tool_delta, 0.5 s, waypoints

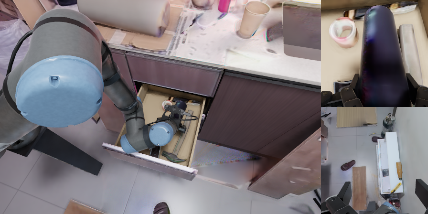R -490 -113 -397, 44 88 -15, -31 0 -95, 88. L 30 804 365, 18 84 52, 93 3 -37, 63. Camera 898, -4 87 49, 100 5 0

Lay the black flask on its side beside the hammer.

L494505524503501501460
